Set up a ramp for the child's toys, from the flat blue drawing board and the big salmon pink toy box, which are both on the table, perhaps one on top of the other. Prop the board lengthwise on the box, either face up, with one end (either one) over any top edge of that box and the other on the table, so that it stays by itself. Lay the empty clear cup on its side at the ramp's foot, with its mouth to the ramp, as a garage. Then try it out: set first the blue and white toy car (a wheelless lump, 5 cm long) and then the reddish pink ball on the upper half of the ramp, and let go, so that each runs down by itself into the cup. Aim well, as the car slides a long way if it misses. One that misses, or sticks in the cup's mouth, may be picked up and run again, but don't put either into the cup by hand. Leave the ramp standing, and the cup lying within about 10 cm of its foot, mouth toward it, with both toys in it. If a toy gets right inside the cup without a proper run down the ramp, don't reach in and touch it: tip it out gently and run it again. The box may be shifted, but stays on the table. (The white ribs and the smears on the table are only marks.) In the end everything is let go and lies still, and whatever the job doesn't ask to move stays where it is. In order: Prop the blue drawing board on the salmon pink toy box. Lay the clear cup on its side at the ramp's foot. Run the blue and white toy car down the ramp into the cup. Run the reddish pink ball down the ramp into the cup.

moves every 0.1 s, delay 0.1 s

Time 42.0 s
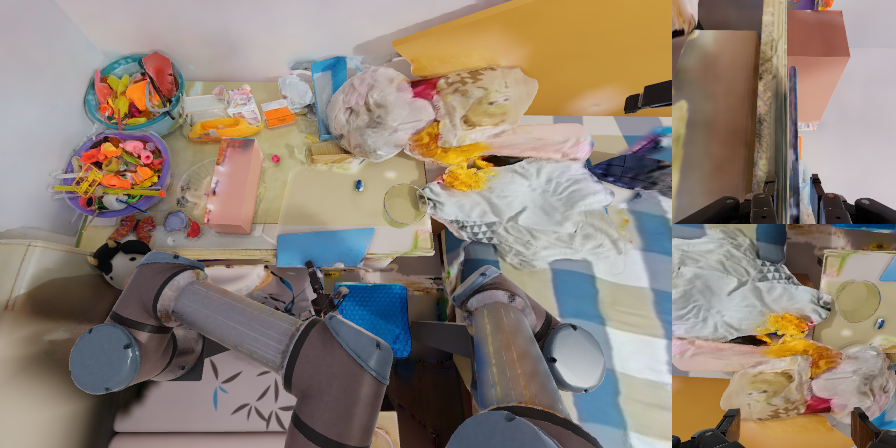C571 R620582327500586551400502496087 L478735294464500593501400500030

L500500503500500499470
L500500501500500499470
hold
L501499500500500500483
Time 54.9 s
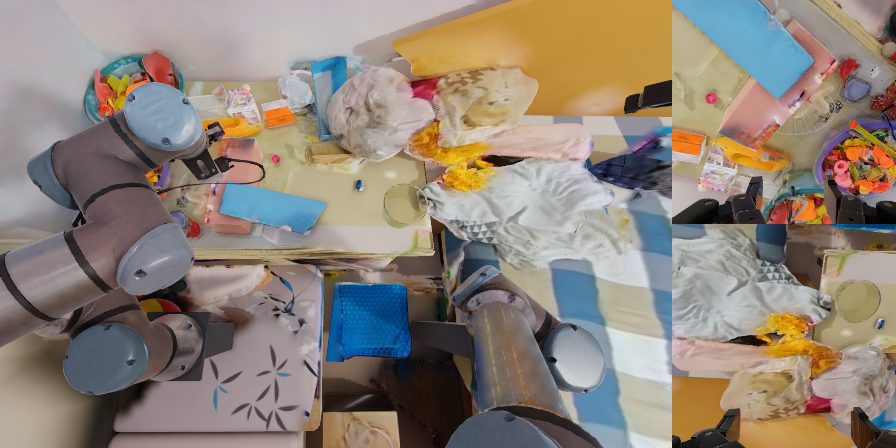C571 R620582327500586551400502496087 L417631341466583543420498441053

L436399494520481470500
L432396487522481471500
L434401482521483473500
L442415480519486478500
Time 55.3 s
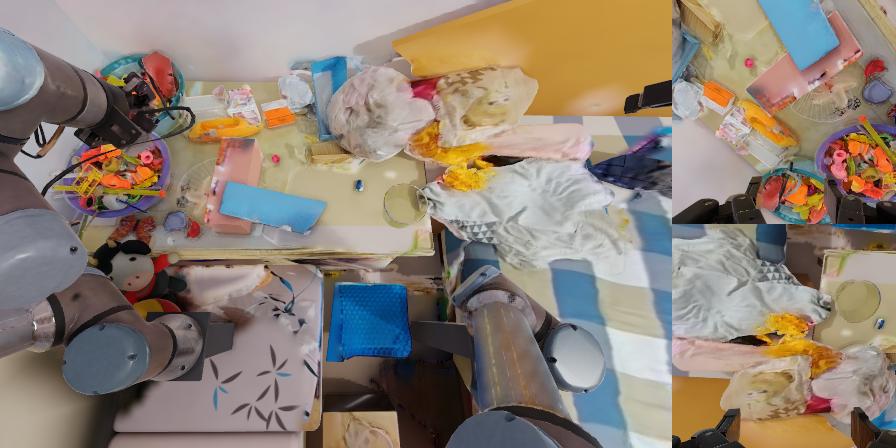C571 R620582327500586551400502496087 L402607341480582553434528431053

L456436482515490484500
L471458487510493490500
L484475492506496494500
L492487496503498497500
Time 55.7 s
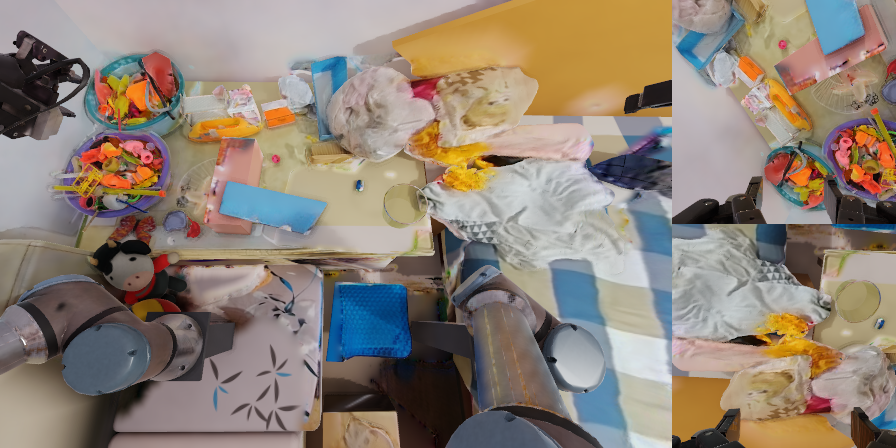C571 R620582327500586551400502496087 L390590336486577562446546430053

L497494498
L499497500
hold
hold
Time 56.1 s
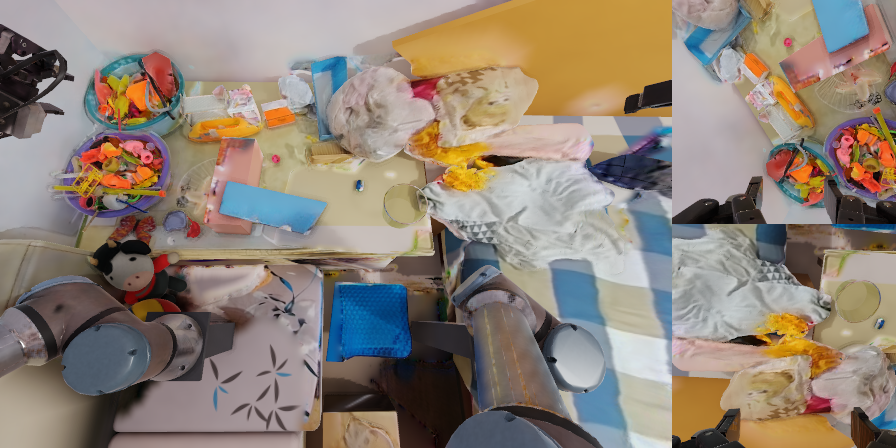C571 R620582327500586551400502496087 L389588336487576563448549430053

hold
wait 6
R501502502499499499500
R502509508497495497500
R504520517494488494500
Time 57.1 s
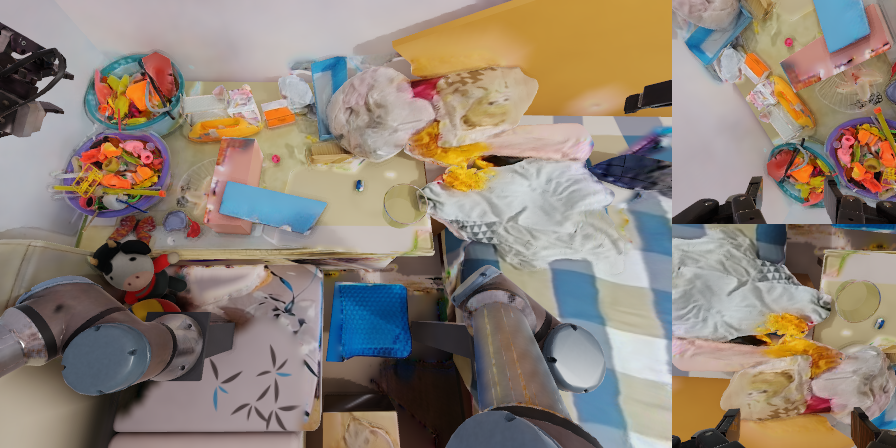C571 R620583327500586550400502496087 L389588336487576563448549430053

R505534529491480490500
R503551542487472486500
R498569555484463482500
R488587566481456478500
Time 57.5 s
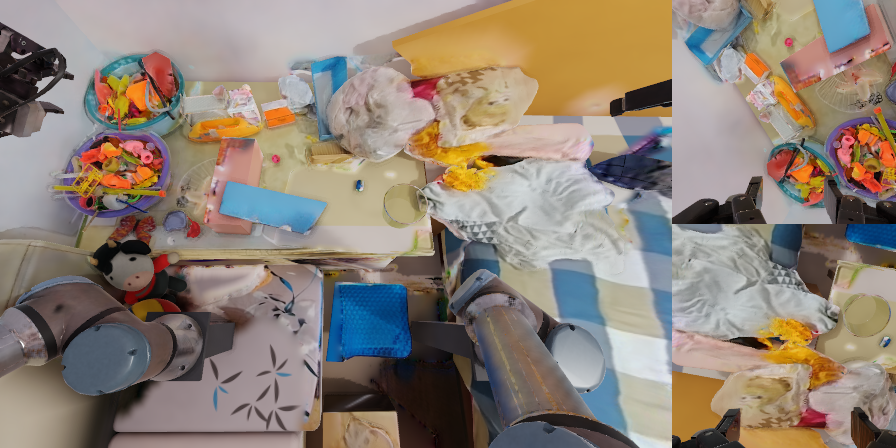C571 R622589334500590544402509481087 L389588336487576563448549430053

R474604574479449474500
R475585559483459479500
R461597560482454477500
R445609559481449474500
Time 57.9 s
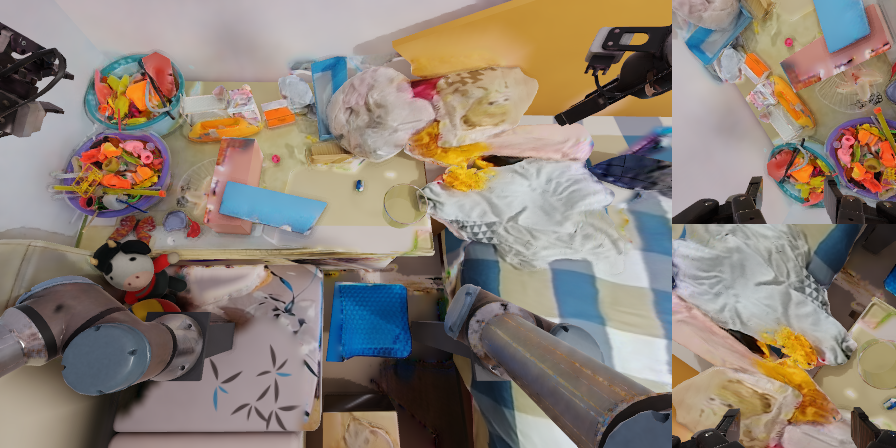C571 R618611349503595530419520445087 L389588336487576563448549430053

R453589545485459479500
R436605544484453475500
R421617538483448473500
R434596528486458478500
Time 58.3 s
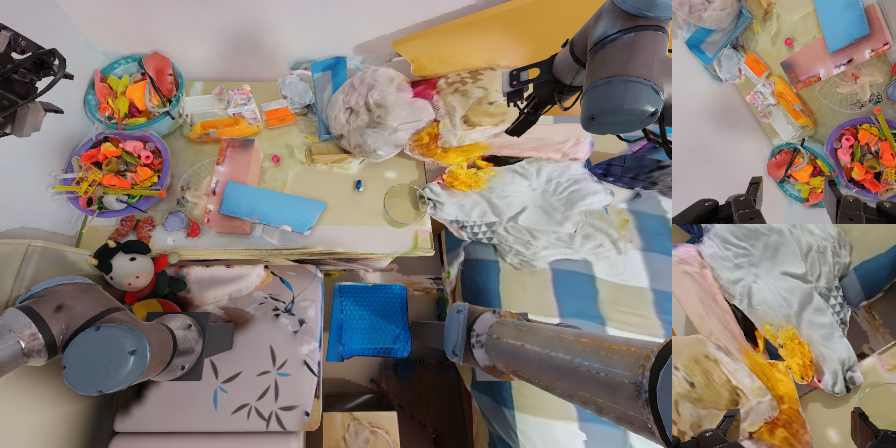C571 R606634362513597520450523416087 L389588336487576563448549430053

R420609521485452475500
R440580511489465481500
R427593504488458477500
R417603494487454474500
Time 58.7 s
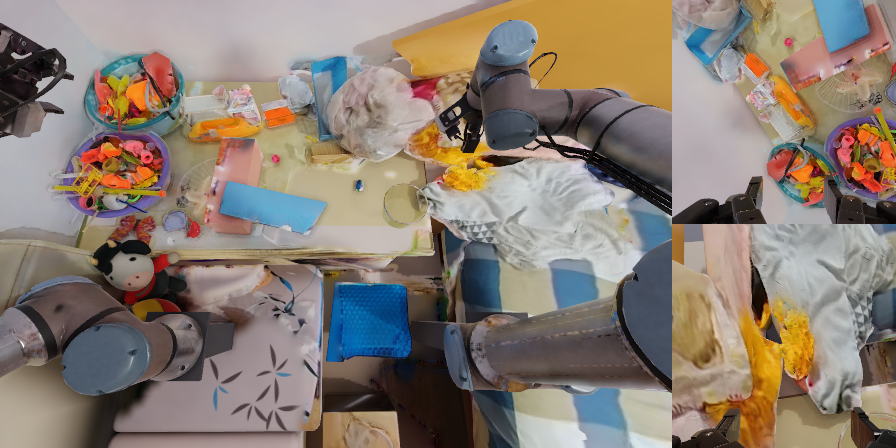C571 R588658368525596515489519402087 L389588336487576563448549430053

R432584492490462479500
R426591483489459477500
R426591475489458476500
R426592468489457475500
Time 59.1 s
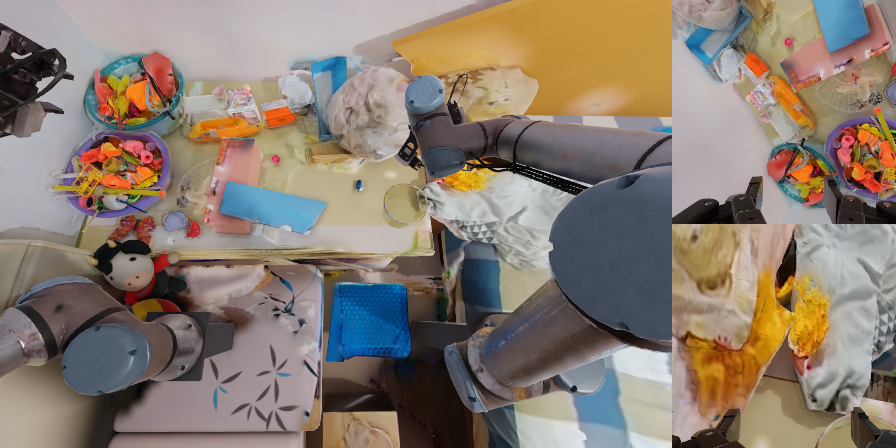C571 R571680367538591518525508404087 L389588336487576563448549430053

R432586464490459475500
R443573464492465479500
R459554471495474484500
R474535479497483489500
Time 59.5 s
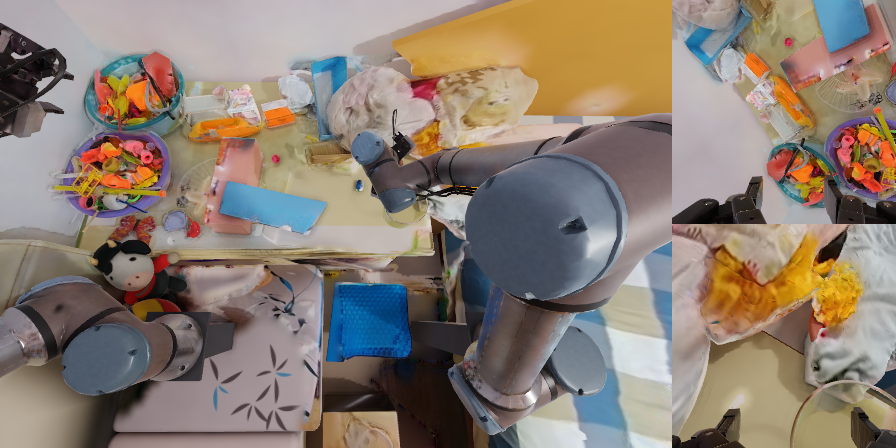C571 R554700359548584525556493417087 L389588336487576563448549430053

R485520487498491494500
R493511493499495496500
R497505496
R499503498
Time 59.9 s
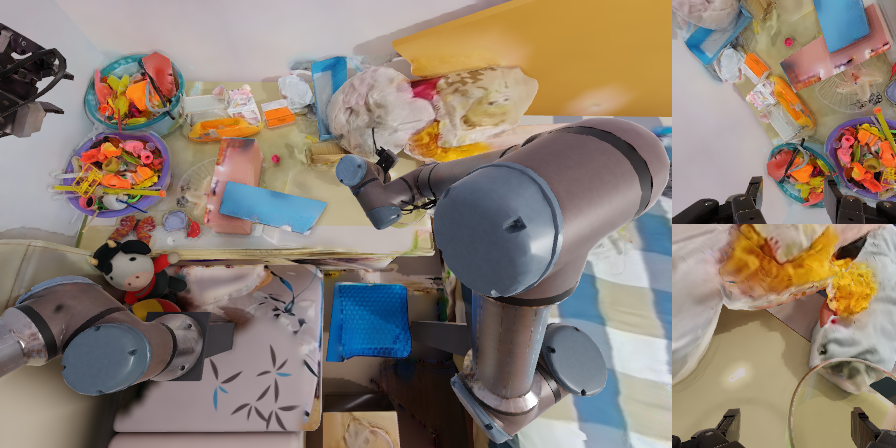C571 R549707355551581529564487424087 L389588336487576563448549430053

hold
hold
hold
hold
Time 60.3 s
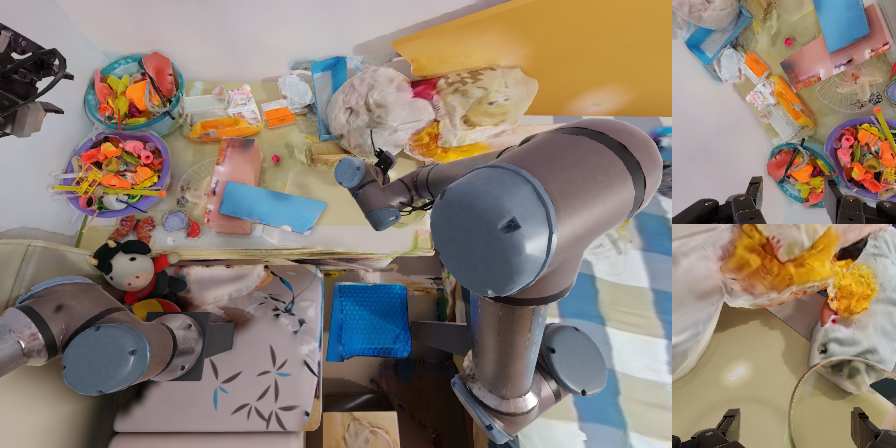C571 R549707355551581529564486425087 L389588336487576563448549430053

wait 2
R501505501500500501460
R502511502500500501460
R503516503500500501460
R504519504
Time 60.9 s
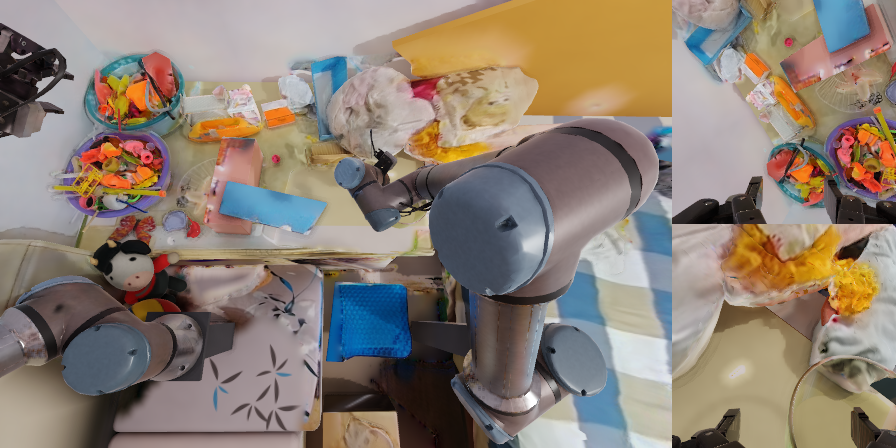C571 R549708355551581529565486425082 L389588336487576563448549430053

R505520503500501500460
R505519503500501500476
R504517504500501500489
R504516504500500500489
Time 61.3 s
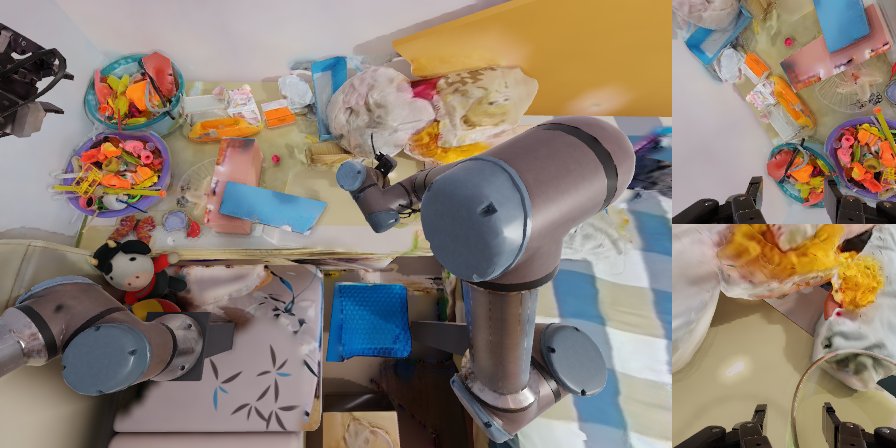C571 R550713355551581529564486425043 L389588336487576563448549430053

R503514504
R503512503
R502509503500500500464
R502505502500500500464
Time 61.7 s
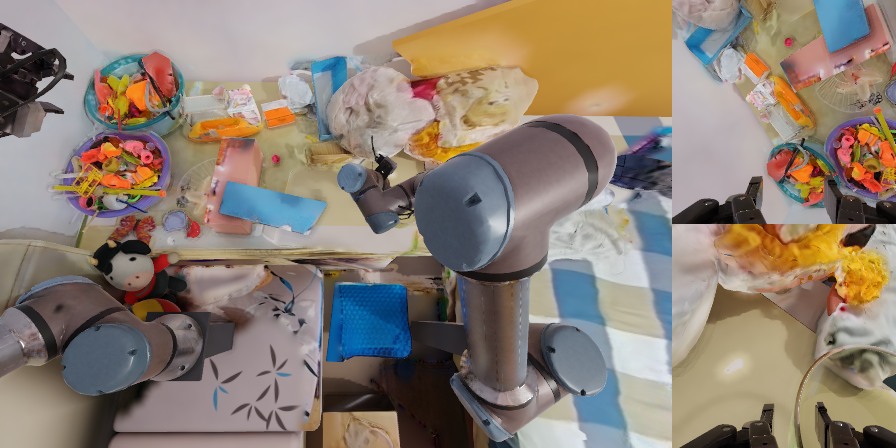C571 R551717356551581529565486425036 L389588336487576563448549430053

R501503502500501500464
R501501502
R500500501500501500476
R501500501500500500492
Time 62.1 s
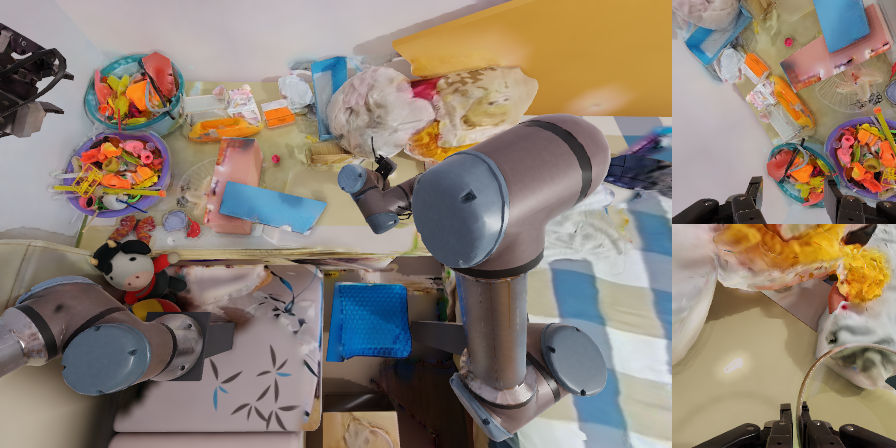C571 R551718356551581529564486425008 L389588336487576563448549430053

R500500501500500500493
R500500501500500500493
R500500501500500500493
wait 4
R500494499
R500488499
R500482499
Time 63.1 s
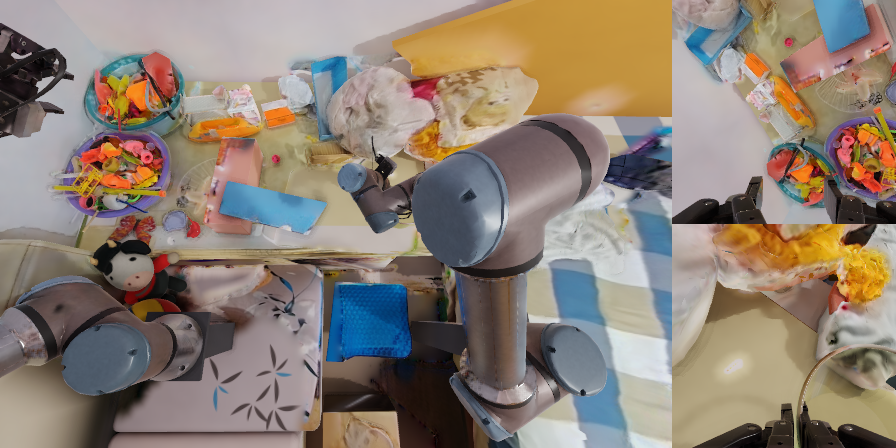C571 R551718356551581528564486425007 L389588336487576563448549430053

R500477500
R500481500
R500486500
R500491500
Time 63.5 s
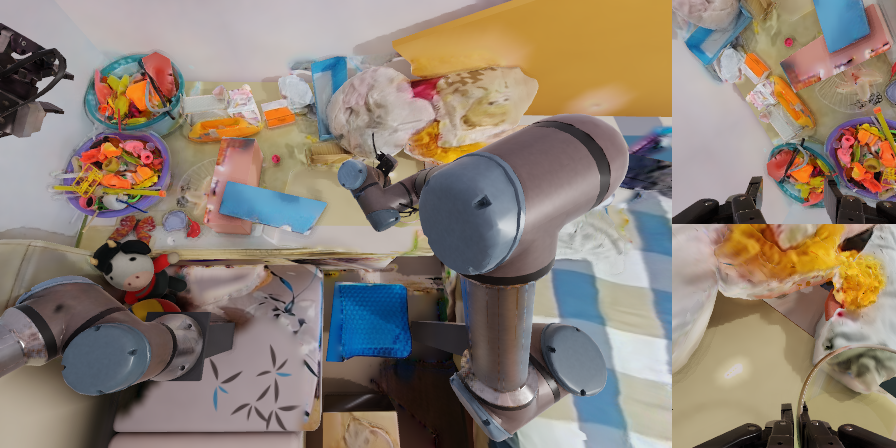C571 R551713356551581528564486425007 L389588336487576563448549430053

R500494500
R500497500
hold
hold
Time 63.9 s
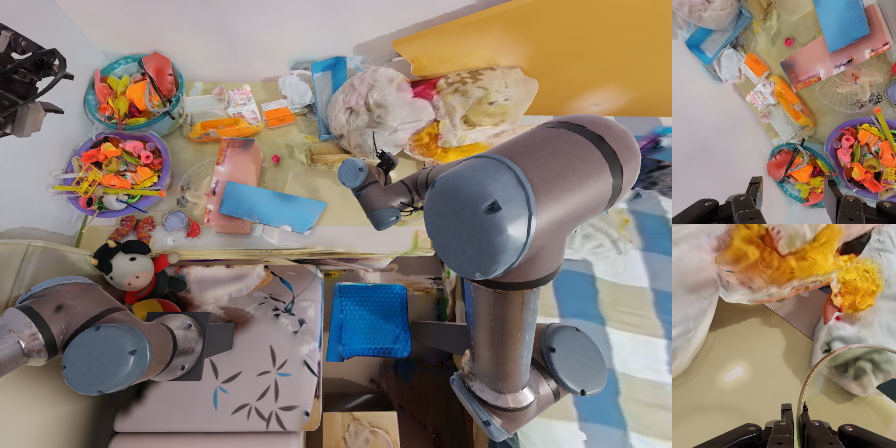C571 R551711356551581528564486425007 L389588336487576563448549430053

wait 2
R497501499499498500493
R490500496494493498493
R479498491486485495493
R465494484477476492493
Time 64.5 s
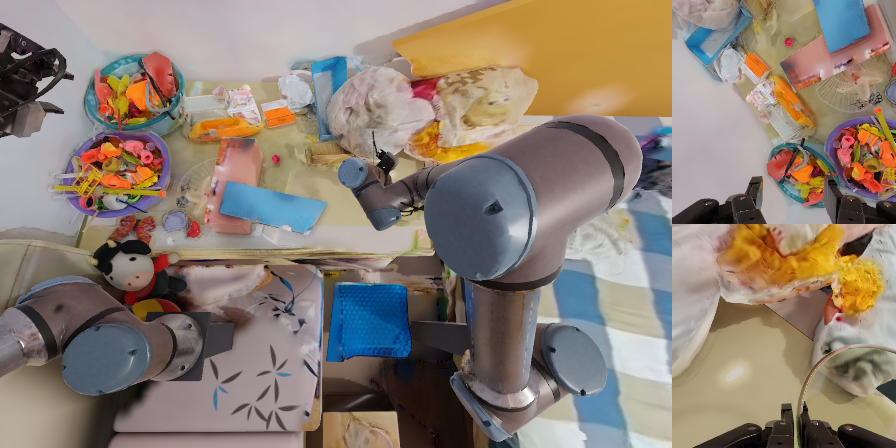C571 R551711356551581528565484426007 L389588336487576563448549430053

R453489477469467490493
R445483468462459488493
R440477460457454487493
R439471453454451487493
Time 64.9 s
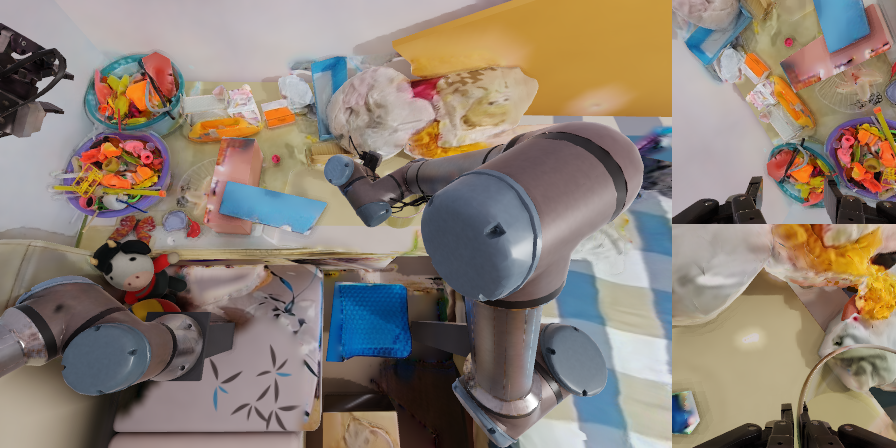C571 R541710351552583521579464450007 L389588336487576563448549430053

R441466449453451487493
R446462447455453488493
R454462448459457489493
R463465454465464491493
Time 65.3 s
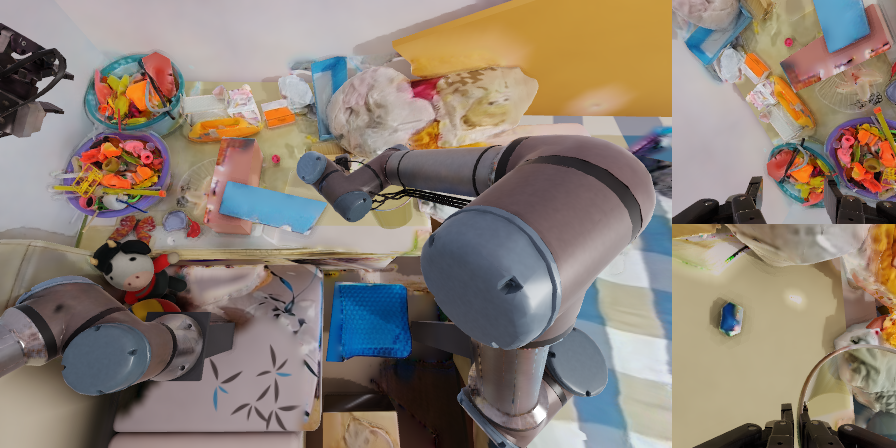C571 R527702340554583511584445502007 L389588336487576563448549430053

R473472464473473494493
R482480476482482496493
R489488486490490498493
R494493493495495499493
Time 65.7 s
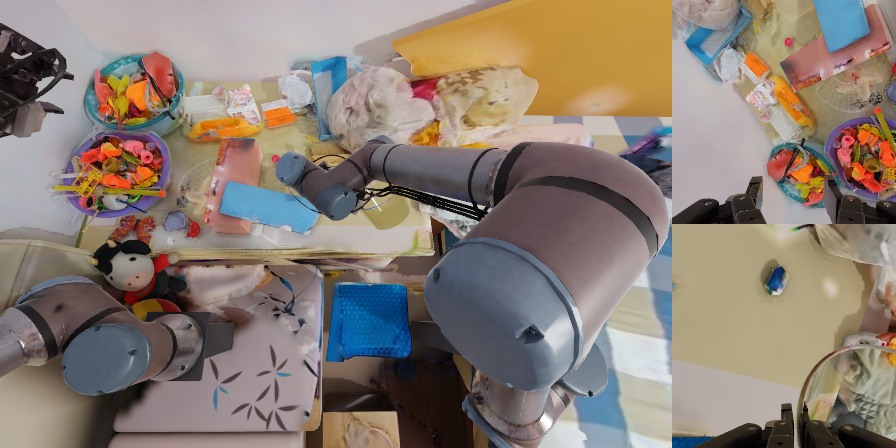C571 R520696330558582504575445535007 L389588336487576563448549430053

R496496496498498500493
R498498498
R498498499
R498499499
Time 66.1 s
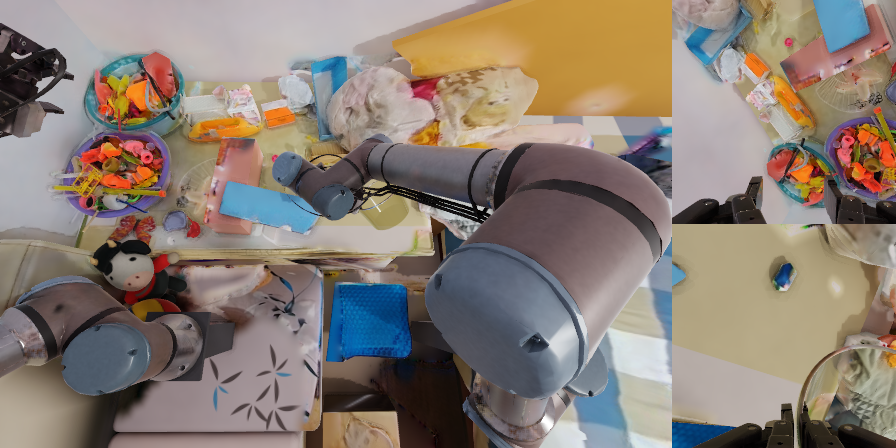C571 R519694329558581503574446539007 L389588336487576563448549430053

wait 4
R498502500498498499493
R490507497493493498493
R479514492486487497493
R467524485478479495493
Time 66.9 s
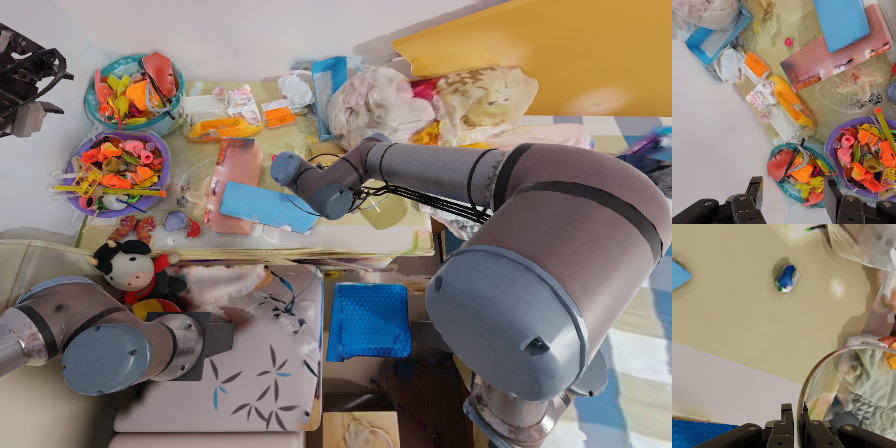C571 R518694329558581503573446542007 L389588336487576563448549430053

R455532478470472494493
R447538470463467492493
R443543463459464492493
R443545458456463492493
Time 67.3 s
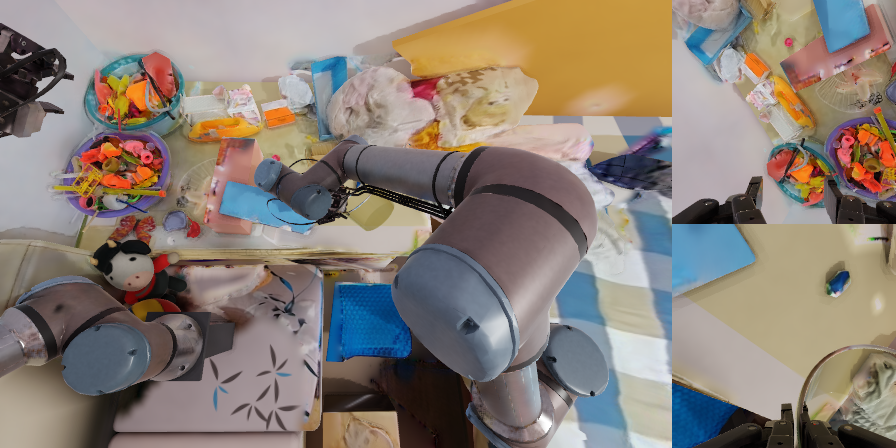C571 R508701324562579498559455567007 L389588336487576563448549430053

R447545455457464492493
R453542455460467493493
R462536459465472494493
R472528468473479495493
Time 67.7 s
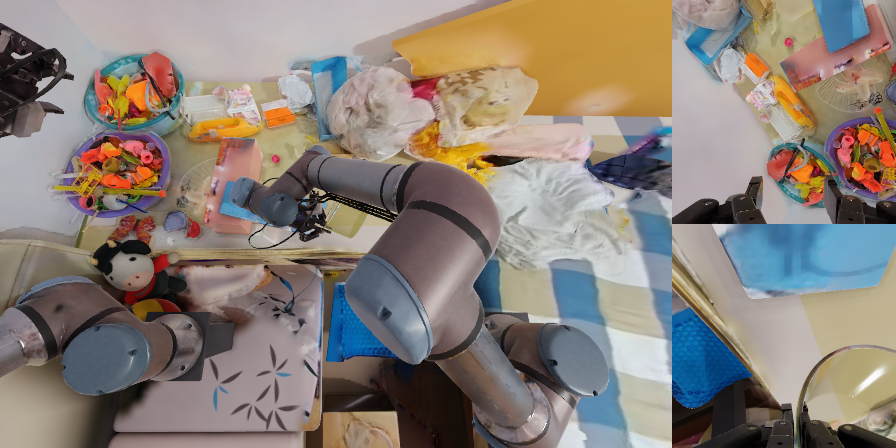C571 R495710314568572491533481592007 L389588336487576563448549430053

R483519478482486496493
R491512487489492498493
R496507493495496499493
R499505496497498499493
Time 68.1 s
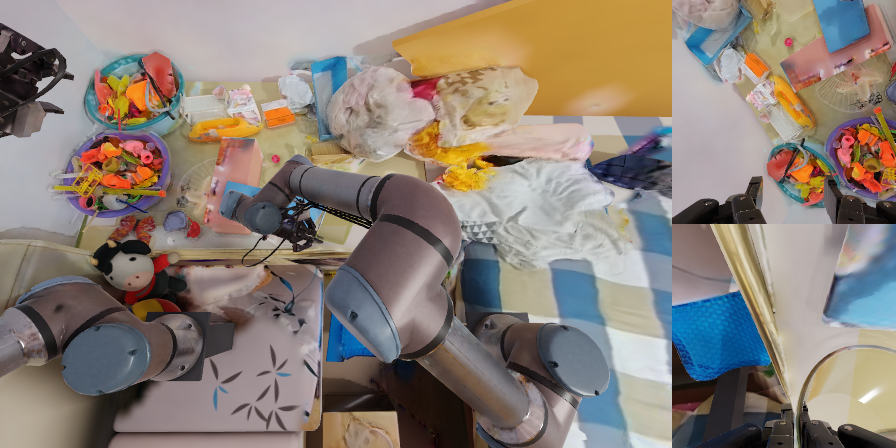C571 R489715308572568488519497598007 L389588336487576563448549430053

R500504498
R501503499
R501503499
R501502500
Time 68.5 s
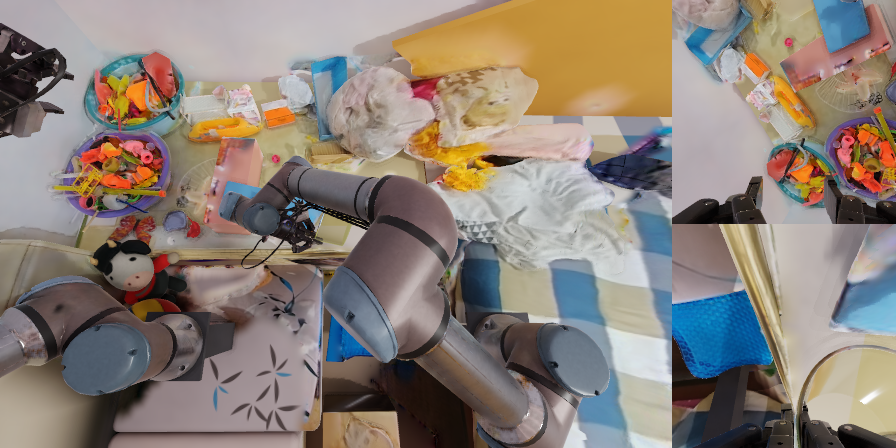C571 R489716307573568488518498598007 L389588336487576563448549430053

hold
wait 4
R498504503
R497510505
R495515507
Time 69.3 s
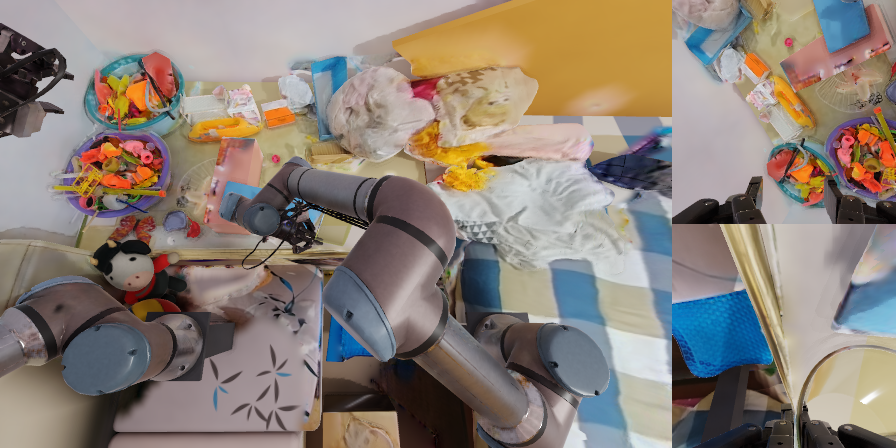C571 R489717307573567488518499598007 L389588336487576563448549430053

R495517508
R496514507500500500527
R497509505500500500527
R499505503500500500527
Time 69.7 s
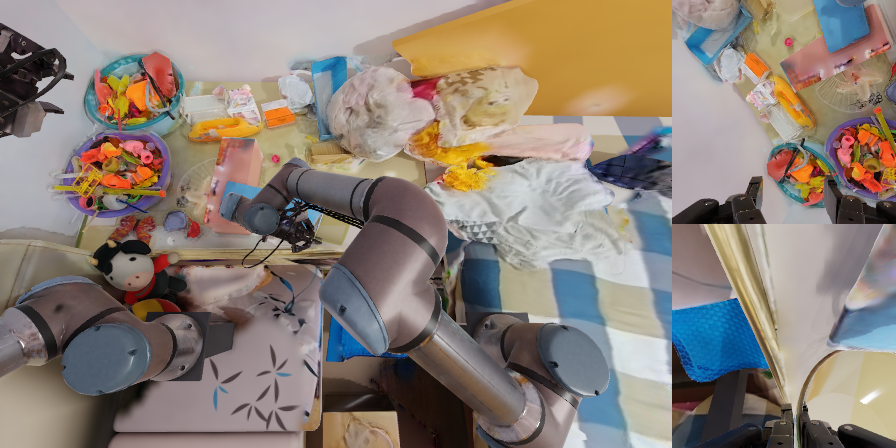C571 R488720309573567488518498598007 L389588336487576563448549430053

R499503502500500500527
R500501501500500500519
hold
hold
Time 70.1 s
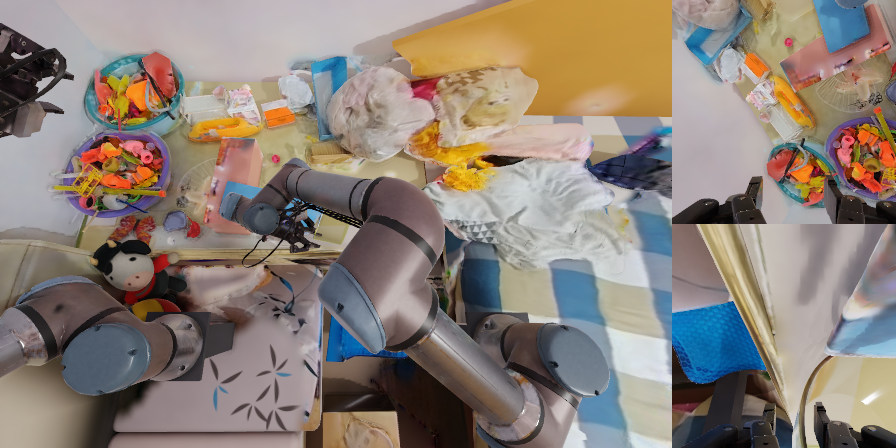C571 R488721309573567488518498598034 L389588336487576563448549430053

hold
hold
hold
hold
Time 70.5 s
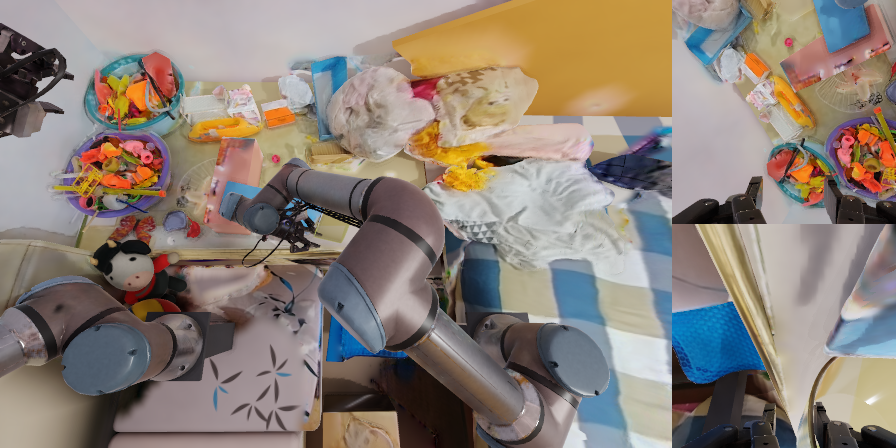C571 R488721309573567488518498598034 L389588336487576563448549430053

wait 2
R494498500
R489496501
R483495501
R480494501
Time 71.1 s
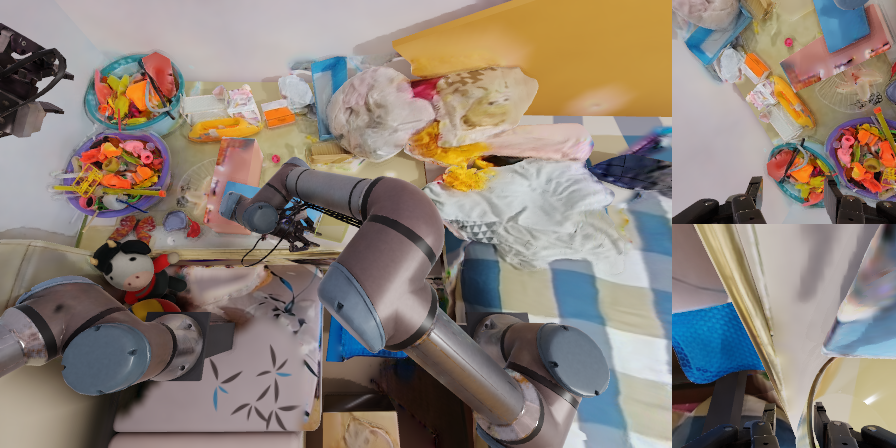C571 R487721310573568488518498598034 L389588336487576563448549430053

R478493500
R481494500
R481494500
R482494500
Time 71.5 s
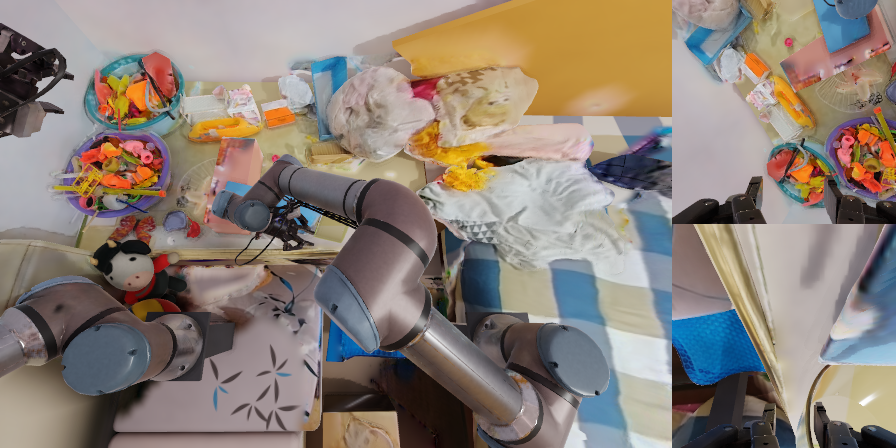C571 R482719310573568488518498598034 L389588336487576563448549430053

R483495500
R484495500
R485496500
R487496500
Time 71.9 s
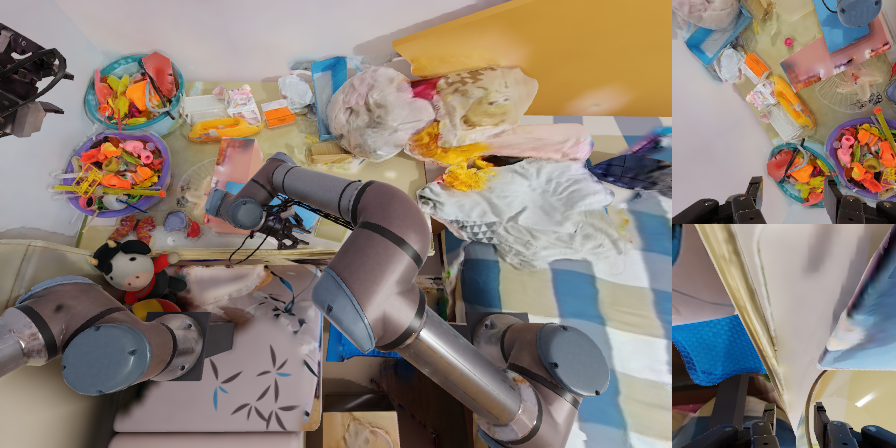C571 R478718311573568488518498598034 L389588336487576563448549430053

R488496500
R489497499
R490497499
R491497499
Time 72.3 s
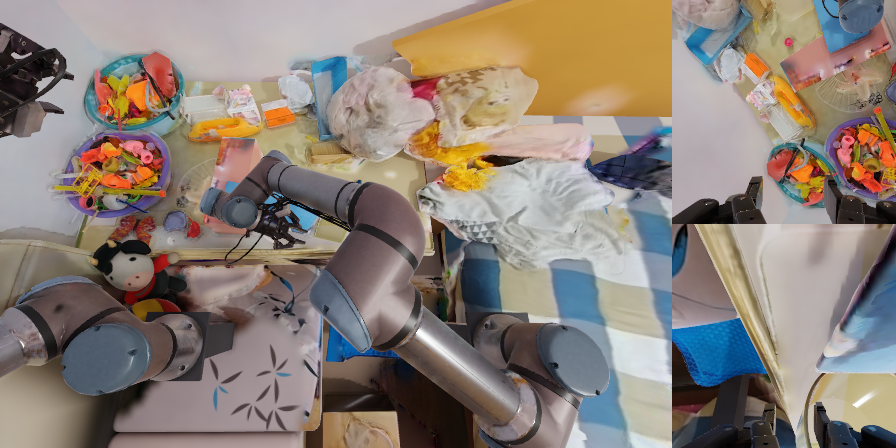C571 R475717311573568488518498598034 L389588336487576563448549430053

R491498499
R493498499
R495493499500500500516
R497487499500500500516
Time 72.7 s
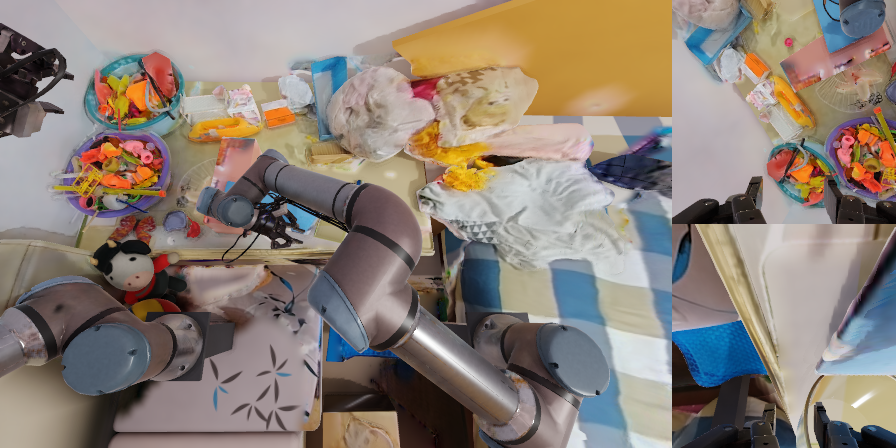C571 R473716311573568488518498598034 L389588336487576563448549430053

R498486498500500500516
R498488499500500500516
R498489499501500501506
R498493499
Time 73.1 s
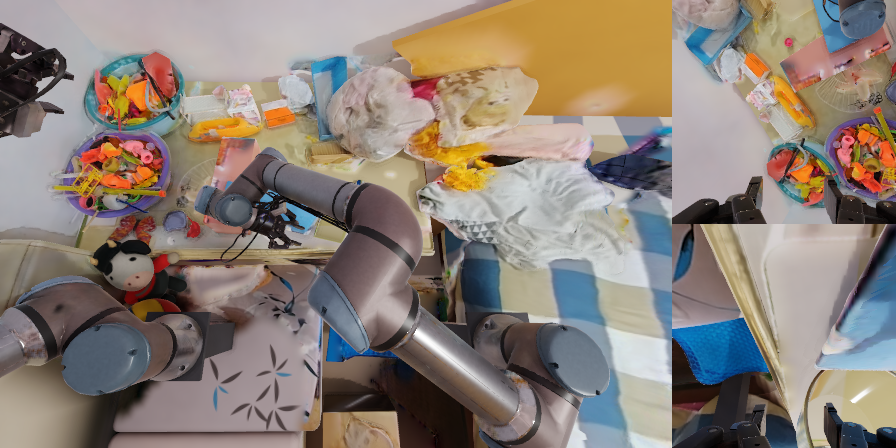C571 R473714311573567488518499598050 L389588336487576563448549430053

R498495499
R499497499
R499497499
R499497499
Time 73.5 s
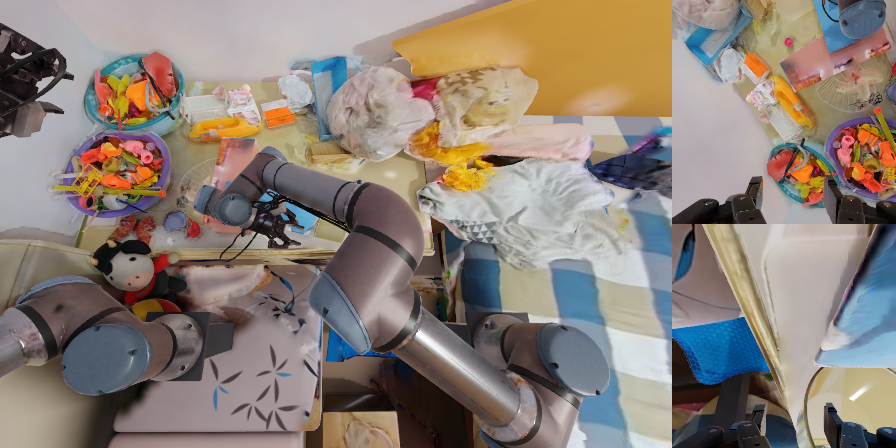C571 R473713311573568488518498598050 L389588336487576563448549430053

R499498499
hold
hold
hold
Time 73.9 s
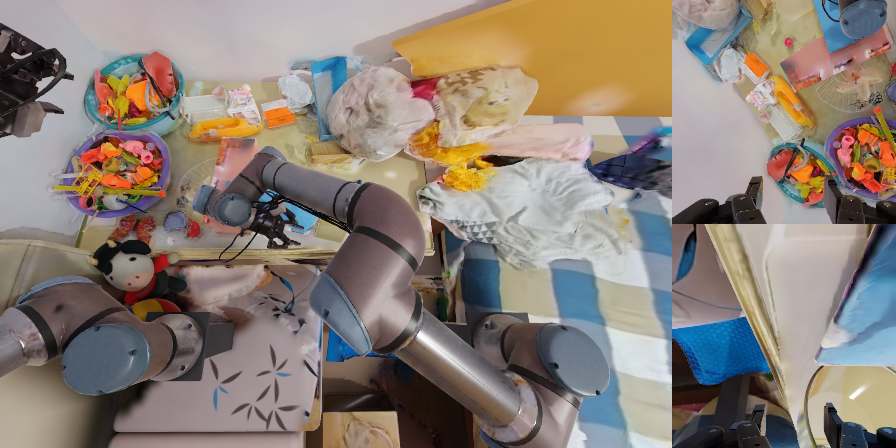C571 R473713311572568488518498598050 L389588336487576563448549430053

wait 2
R505494506499502500500
R519476523499508502500
R543449545499516505500
R573418567499526508500
R565428558499523507500
R590410565499529510500
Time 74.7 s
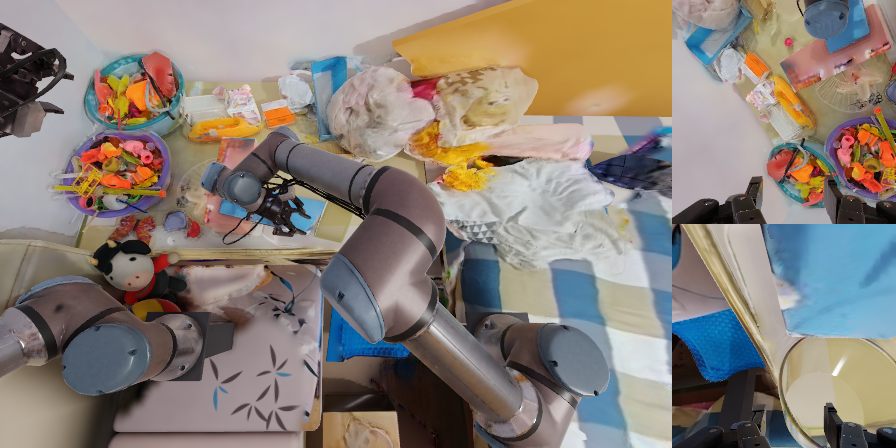C571 R481702320568570480529499596050 L389588336487576563448549430053

R570432547499522507500
R596415550500529510500
R576435536500522508500
R601419535501529510500
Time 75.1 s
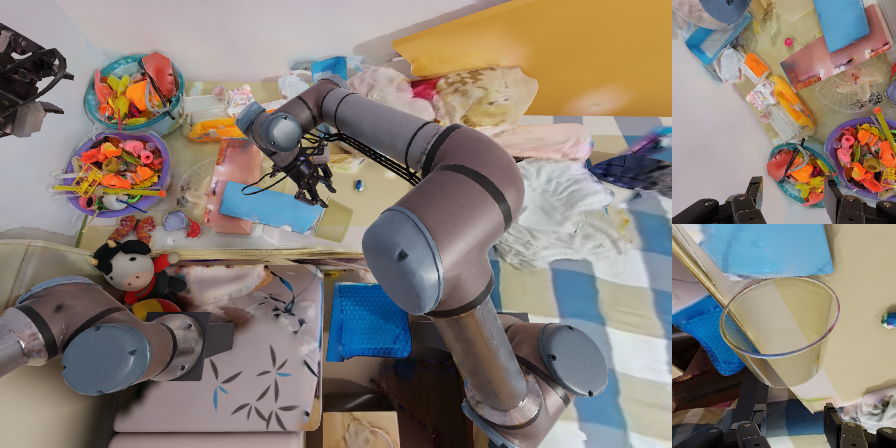C571 R500683333557574466549503587050 L389588336487576563448549430053

R579438525501523508500
R600426520502529510500
R612421512503532511500
R592436506502526509500
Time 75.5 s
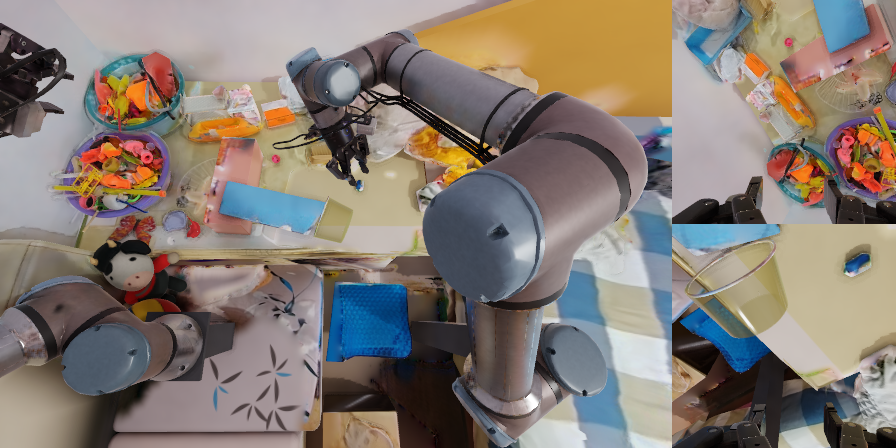C571 R521666341543579455566507575050 L389588336487576563448549430053

R594438499503527509500
R583447492503524508500
R568458490503520507500
R548471492502515505500
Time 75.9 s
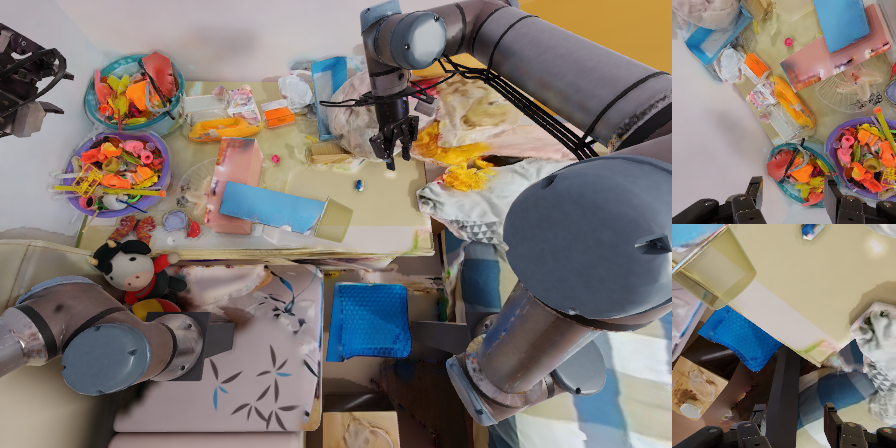C571 R544650341525582449581511558050 L389588336487576563448549430053

R529483494501509503500
R515491497501505501500
R508496498
R504498499
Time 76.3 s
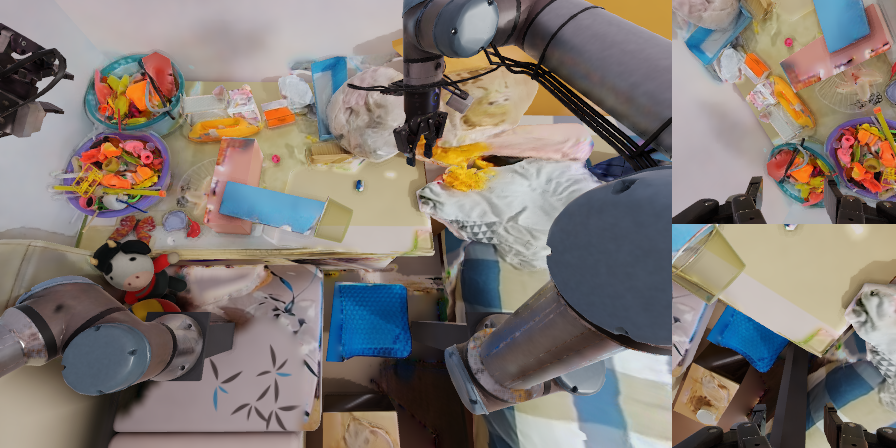C571 R553645340518584449585513550050 L389588336487576563448549430053

R502500500
R501500500
hold
hold
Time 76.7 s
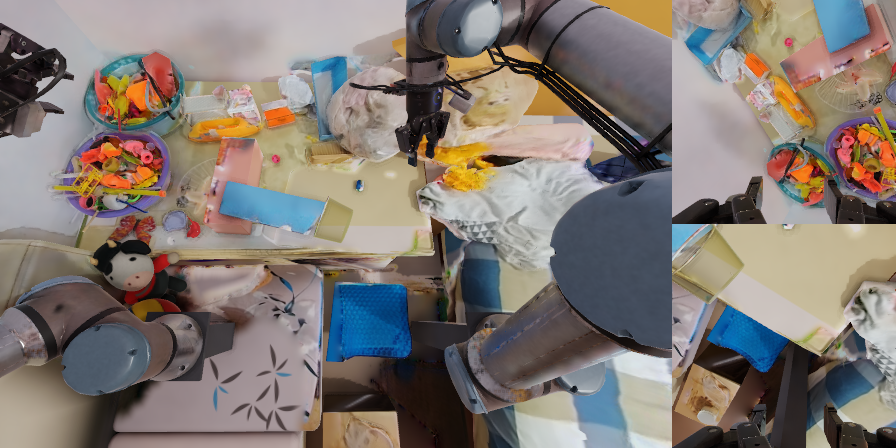C571 R553644340518584449586512550050 L389588336487576563448549430053

hold
L503500502
L511502507499500498500
L523505516498500497500
L539510527496501494500
L557516539494501492500
L574524549492501490500
L591533558490501489500
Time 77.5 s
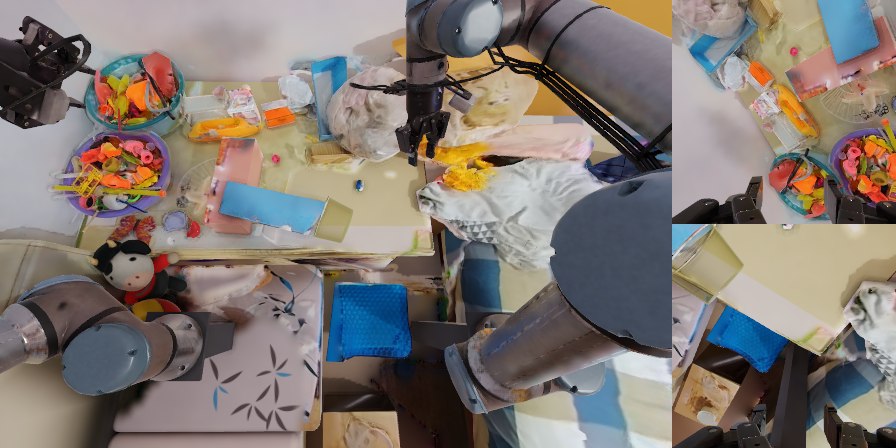C571 R554644340518584449586512550050 L397590342490579561450549429053

L606545564488501487500
L586538550491501490500
L596548552489501489500
L606561553488501488500
